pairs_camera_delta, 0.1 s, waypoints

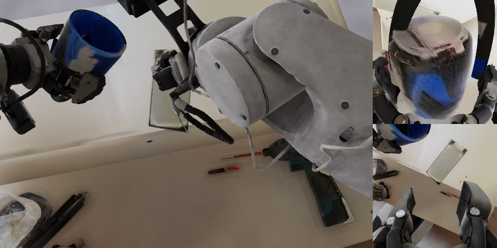R -12 -86 610, -33 -14 93, 81 -55 21, 61. L -169 -108 743, 64 -19 75, -56 -77 29, 116. Camera 950, 0 -35 -94

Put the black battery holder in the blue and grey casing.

R: position x=+0 y=+0 z=+0 rotation rx=-0.5 ry=+0.3 rz=-0.3 grip=+1 | L: position x=-23 y=-2 z=+37 rotation rx=-9.2 ry=-13.0 rz=+8.8 grip=-39
